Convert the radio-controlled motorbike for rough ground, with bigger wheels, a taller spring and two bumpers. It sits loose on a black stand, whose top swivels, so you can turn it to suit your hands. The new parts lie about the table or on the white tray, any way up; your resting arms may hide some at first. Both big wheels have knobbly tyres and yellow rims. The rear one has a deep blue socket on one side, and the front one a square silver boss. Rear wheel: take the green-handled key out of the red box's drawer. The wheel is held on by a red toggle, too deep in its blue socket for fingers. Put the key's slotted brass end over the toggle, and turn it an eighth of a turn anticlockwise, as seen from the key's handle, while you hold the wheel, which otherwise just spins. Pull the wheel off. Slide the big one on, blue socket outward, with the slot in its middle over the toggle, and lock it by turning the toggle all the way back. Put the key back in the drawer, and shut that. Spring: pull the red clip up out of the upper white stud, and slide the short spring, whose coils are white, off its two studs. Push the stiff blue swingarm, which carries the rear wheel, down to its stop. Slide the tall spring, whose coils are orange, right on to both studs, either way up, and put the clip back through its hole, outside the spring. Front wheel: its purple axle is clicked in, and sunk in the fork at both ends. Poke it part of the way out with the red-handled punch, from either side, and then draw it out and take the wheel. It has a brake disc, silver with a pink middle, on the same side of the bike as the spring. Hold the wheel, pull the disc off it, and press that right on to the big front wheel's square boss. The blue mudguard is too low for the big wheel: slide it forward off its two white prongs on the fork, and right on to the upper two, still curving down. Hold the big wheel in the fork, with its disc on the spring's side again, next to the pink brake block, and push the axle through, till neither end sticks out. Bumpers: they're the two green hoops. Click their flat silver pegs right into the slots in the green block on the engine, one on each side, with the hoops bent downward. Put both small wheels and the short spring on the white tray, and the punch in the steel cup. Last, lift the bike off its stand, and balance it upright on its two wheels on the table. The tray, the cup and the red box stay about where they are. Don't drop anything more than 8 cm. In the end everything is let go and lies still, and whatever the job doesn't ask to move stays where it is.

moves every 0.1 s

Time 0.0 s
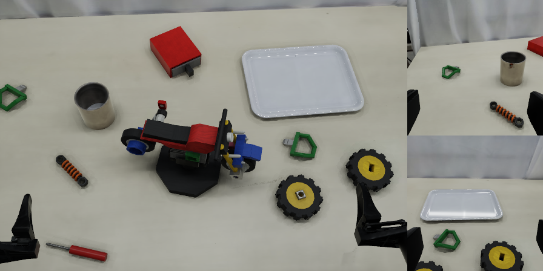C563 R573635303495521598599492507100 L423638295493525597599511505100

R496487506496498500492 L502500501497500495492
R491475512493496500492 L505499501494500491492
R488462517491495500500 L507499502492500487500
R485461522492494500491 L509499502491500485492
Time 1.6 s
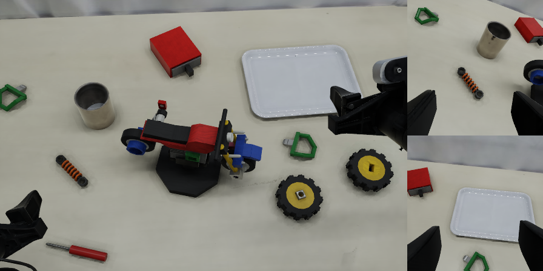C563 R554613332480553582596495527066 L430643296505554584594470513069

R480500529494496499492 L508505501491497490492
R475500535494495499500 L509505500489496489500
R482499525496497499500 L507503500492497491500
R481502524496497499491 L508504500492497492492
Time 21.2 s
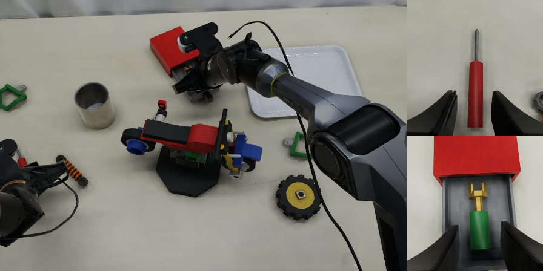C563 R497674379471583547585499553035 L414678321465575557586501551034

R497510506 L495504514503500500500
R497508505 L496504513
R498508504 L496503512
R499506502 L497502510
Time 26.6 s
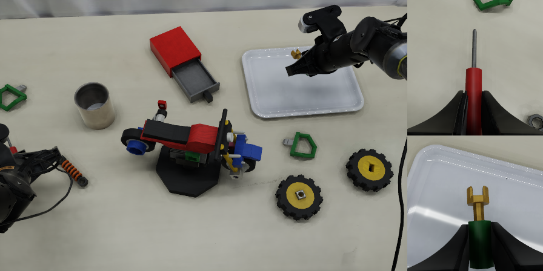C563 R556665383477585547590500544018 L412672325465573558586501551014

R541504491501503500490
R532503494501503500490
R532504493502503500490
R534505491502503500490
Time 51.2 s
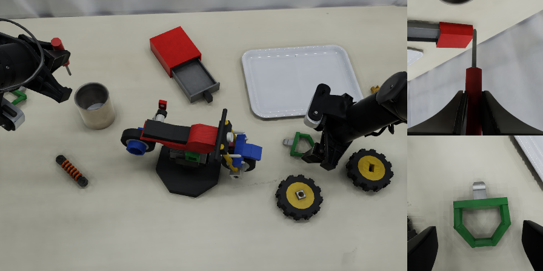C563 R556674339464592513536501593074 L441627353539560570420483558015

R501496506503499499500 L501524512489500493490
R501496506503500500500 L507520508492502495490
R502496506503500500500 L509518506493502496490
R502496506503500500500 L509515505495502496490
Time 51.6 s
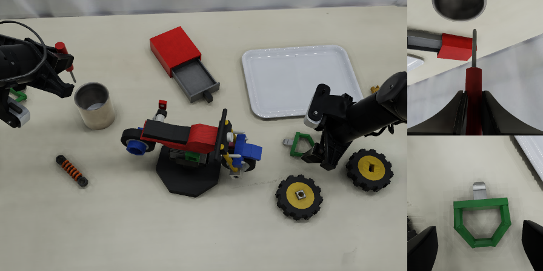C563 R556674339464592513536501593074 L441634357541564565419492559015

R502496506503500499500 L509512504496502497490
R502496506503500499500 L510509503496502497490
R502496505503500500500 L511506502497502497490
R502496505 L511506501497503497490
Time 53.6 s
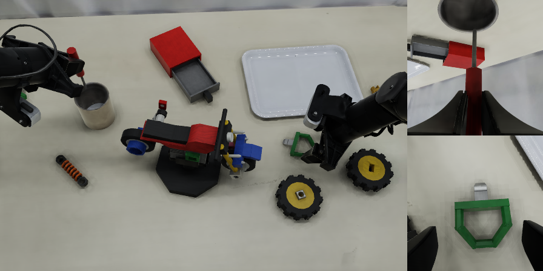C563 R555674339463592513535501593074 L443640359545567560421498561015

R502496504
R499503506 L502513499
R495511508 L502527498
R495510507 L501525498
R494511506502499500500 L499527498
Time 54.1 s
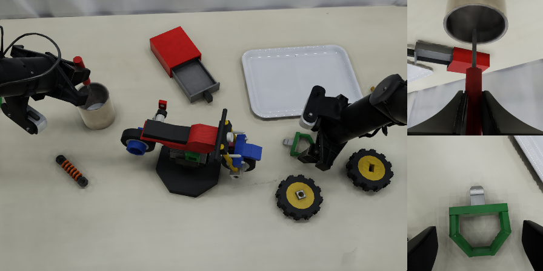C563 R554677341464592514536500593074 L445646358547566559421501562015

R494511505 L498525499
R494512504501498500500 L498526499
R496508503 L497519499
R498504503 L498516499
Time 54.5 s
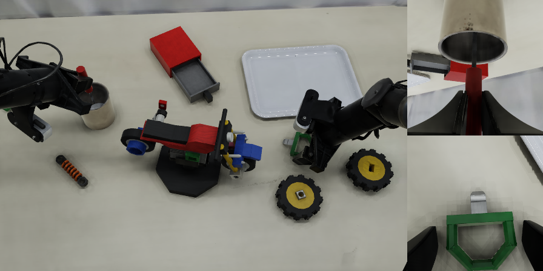C563 R553681341464592514535500594074 L445652359546566560421500561015

R499502504 L498514499
R499501504 L498515498
R499501504 L498515498
R499500504 L498514498
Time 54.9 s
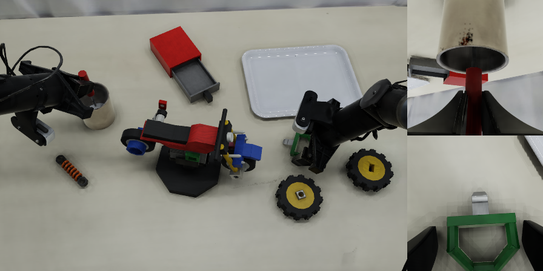C563 R552682341464592513535500594074 L445656359546566560421500561015

R499501504 L498513498
R498501504 L498513497
R499500504 L498512497
R499499503502499500460 L498509497
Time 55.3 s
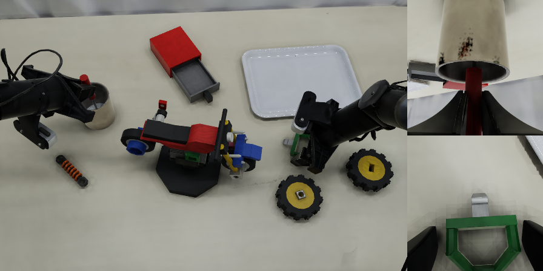C563 R552682341464592513535500594066 L444659359546566560421500561015

R500499503502499500460 L498506498
R500499503502500500460 L498504498
R500499503501500500460 L498504498
R500499502501500500460 L498504498
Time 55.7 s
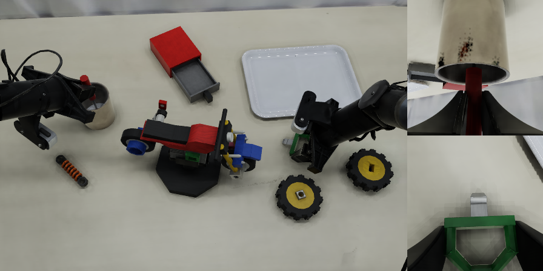C563 R552682341464592514535499594057 L444659359546565560421500561015

R500499502501500500460 L498504497
R500499502 L498504498
R500499502 L499504498
R500499502 L499503498
R500499502 L499503498
R500499502 L499503498
R500499502 L499503498
R500499502 L499503498
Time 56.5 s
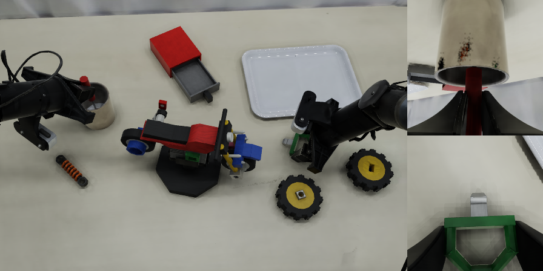C563 R552682342464592514535499594057 L444660358545566560421499561015

L499502498
hold
hold
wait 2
R500489500 L500500500499500500516
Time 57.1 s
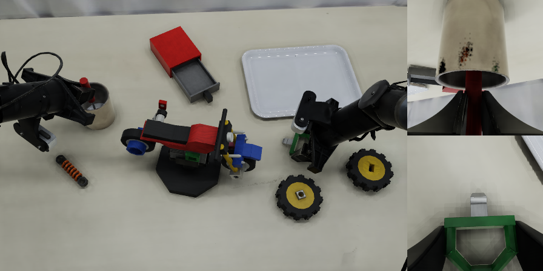C563 R552682342464592514535499594057 L444660358545566560421499561016

R500479500 L500500500499500500516
R500471501 L500500500500500501512
R499466500
R499475499 L495486495
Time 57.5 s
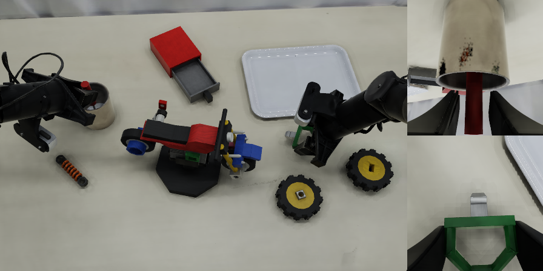C563 R552675343464592516535497594057 L444660358545567559420499561029

R499485498 L491472489
R500493498 L492474490
R500495499 L494470489501502500500
R500495499 L496466487502504501500
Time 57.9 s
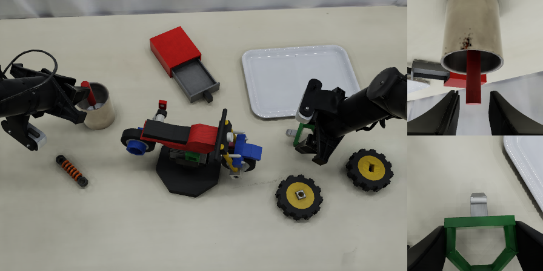C563 R552674342464592516535498594057 L442653355544567559421498561029

R500495499 L504465487504509505495
R500495499 L511466489506513508495
R500495499 L517476490506516511493
R500495499 L521485489506518513495
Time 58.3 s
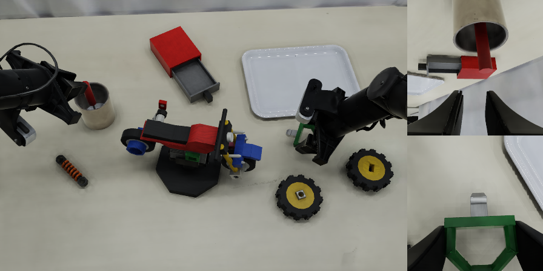C563 R552673342464592515535498594057 L445645351546569557430488571022

R500496500 L522492489504519514493
R500497501 L520495489504520514495
L518496490504520515493
L517497490504519515495
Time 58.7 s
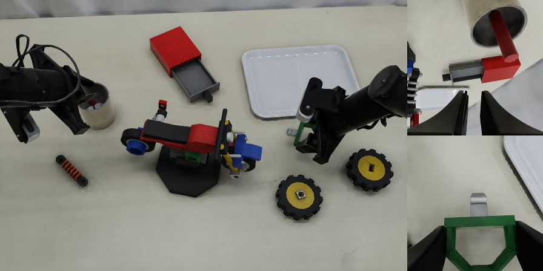C563 R552673342464592515535498594057 L452645348546575548450477583013

L515498491504519516495
L514499491504519516500
L512499492503518516500
L511501492503518516500
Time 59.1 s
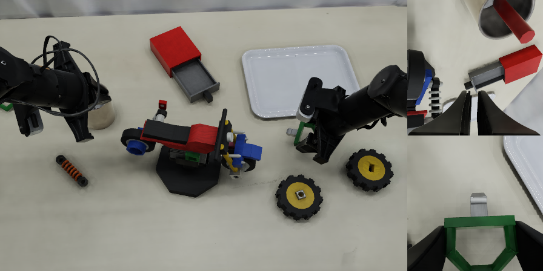C563 R552672342464592515535498594057 L457646345542581541474467591008

L509502494503518516492
L508503495503518517492
L507504496504517517500
L506505497504517517500
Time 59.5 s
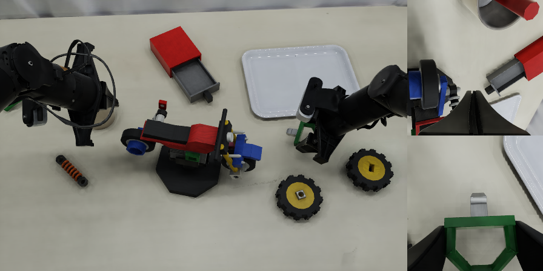C563 R552672342464592515535498594057 L461647343535587536499462593000

L506505499504517517500
L505505500504517518500
L505505501504516518500
L504506502504516518500
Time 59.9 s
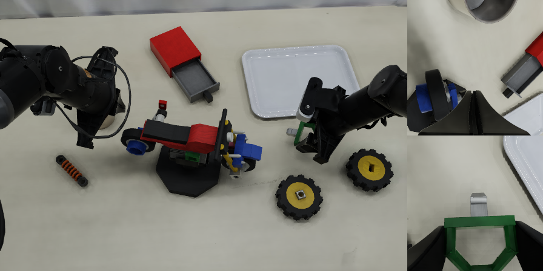C563 R552672342464592515535498594057 L463649342525591533524461589000

L503514504502515518500
L503522505500514517500
L503531508499509513500
L503537510499505508500
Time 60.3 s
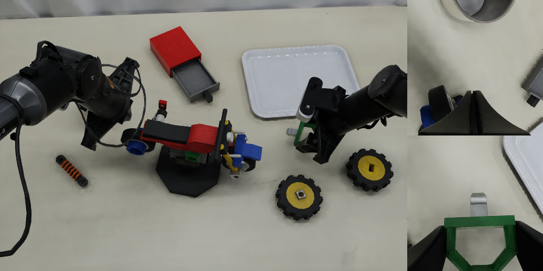C563 R552672342464592515535498594057 L465658343514595528543469585000

L502526510500502504500
L500515502
L497509493
L493505480502502501500
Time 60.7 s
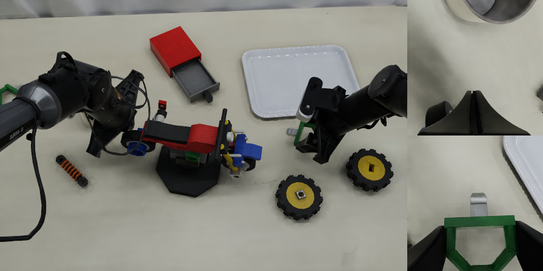C563 R552672342464592515535498594057 L465665342513595527544470584000

L490500471502504501500
L491499461501506501500
L494500456500508501500
L497500468500507501500
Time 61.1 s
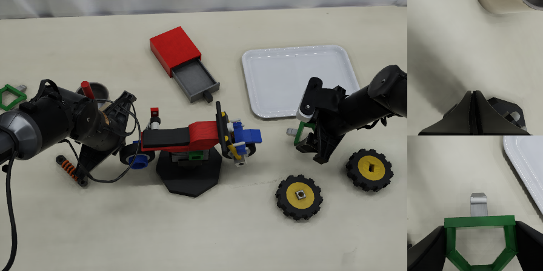C563 R552672342464592515535498594057 L462665330513595527549470582000

L503500468500508500500
L508499465501509499500
L508498472501507499500
L511498470500509500500
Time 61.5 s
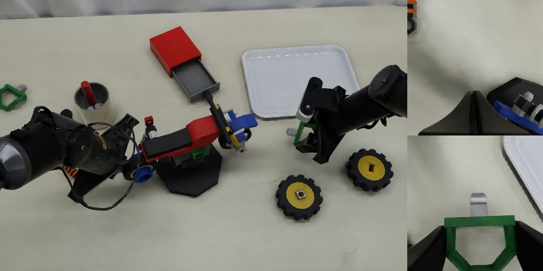C563 R552672342464592515535498594057 L463665320515595526556470577000

L515498467501511500500
L513498474501509499500
L515498475501510499500
L517497477501511499500
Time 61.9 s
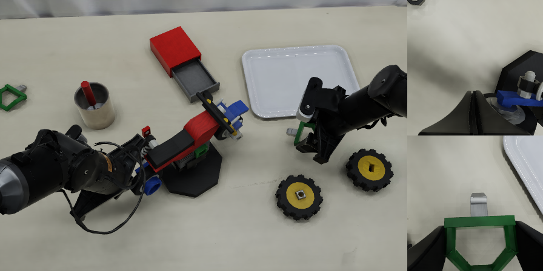C563 R552672342464592515535498594057 L468666311518596524564471571000

L517497479501511499500
L517497483501509499500
L516496486501507499500
L516496488502506499500
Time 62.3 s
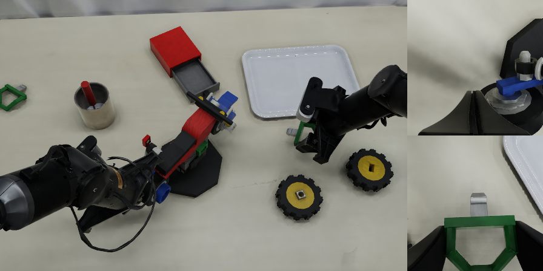C563 R552672342464592515535498594057 L473666305520596521571471564000

L513496491502505499500
L510495494502504499500
L504495499502503499500
L499495503
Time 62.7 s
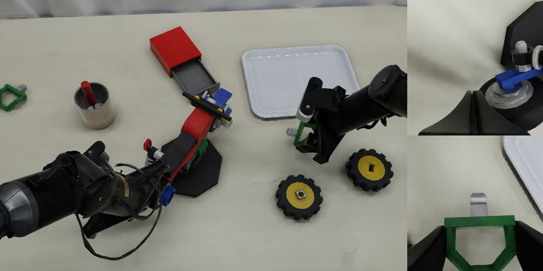C563 R552672342464592515535498594057 L475666303521596520574471561000

L496495505
L494496506
L495496505
L497496504
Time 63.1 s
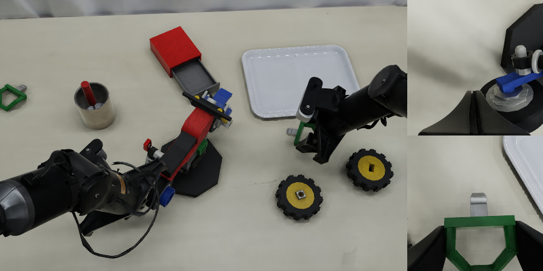C563 R552672342464592515535498594057 L474666304521596520574471560000

L499496503
L499496503
L499496503
L499496503
L499496503
L499496503
L499497502
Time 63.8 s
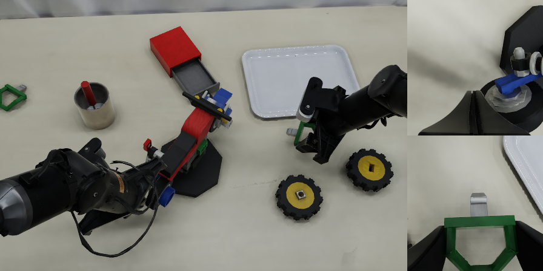C563 R552672342464592515535498594057 L474665304522595521574470560000

L500498502
L500498502
L500498502
L500498502
L500498502
L500498501
L500498501
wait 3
R485496496502500503490
R471492493504501506490
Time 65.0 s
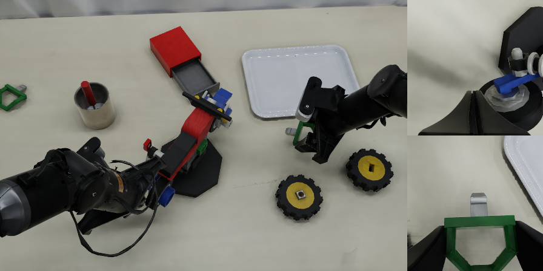C563 R550671342462591516534498594057 L474665304522595521574470560000

R460491490505502508490
R469495492504503506490
R471495490504503506490
R468494487504504507490
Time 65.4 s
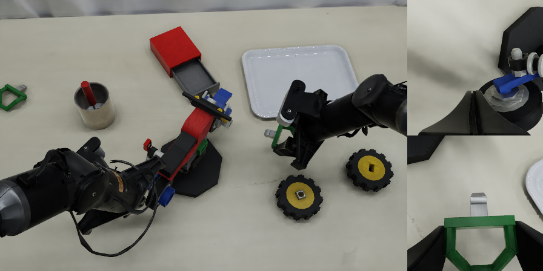C563 R538668338455587520536498593057 L474665304522595521574470560000

R464492484505505508490
R472495487504504506490
R475495484504505506490
R474495480503506506490
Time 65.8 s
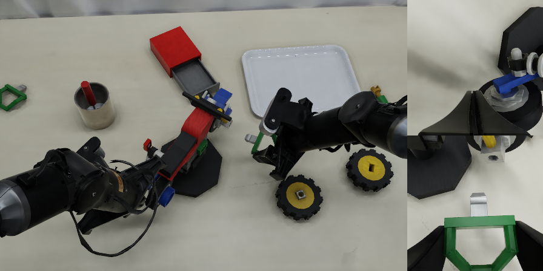C563 R528665332449582525541497591057 L474665304522595521574470560000

R472494476503507507490
R478496481502505505490
R483499480502506504490
R486500480501507503490
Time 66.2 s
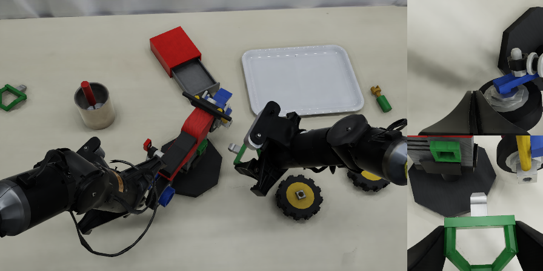C563 R520662325445578530546498589057 L474665304522595521574469560000

R489501480501508503490
R491502482500507503490
R496502489500505501490
R496503497500503500490
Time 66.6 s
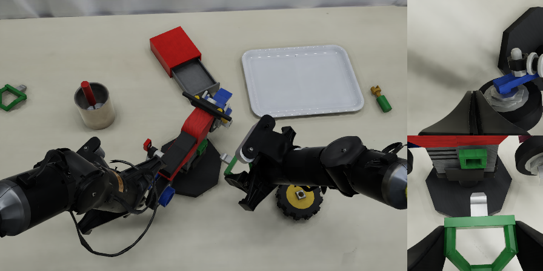C563 R516661320444576533550500587057 L474665304522595521574469560000

R495504502
R495504504
R494504506
R494504507500503499490
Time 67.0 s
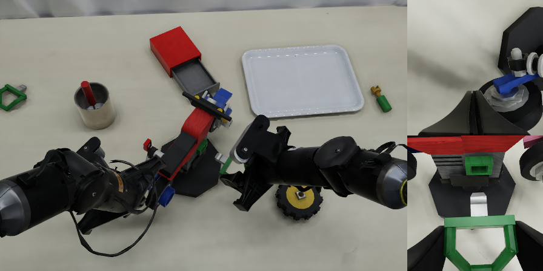C563 R513661320443576533550500587057 L474665304522595521574470560000

R494504507
R494504507
R497504506
R500505504
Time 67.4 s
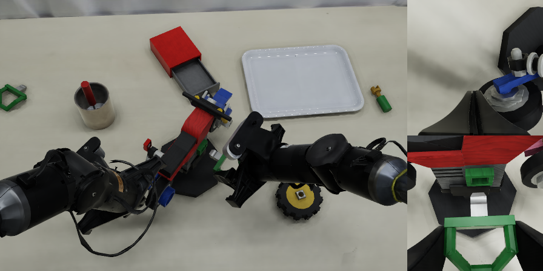C563 R511661321443575534551500586057 L474665304522595521574470560000

R502505503
R502505502
R502505502
R502505502
R502505503
R502505503
R502505503
R502505503
R502505503
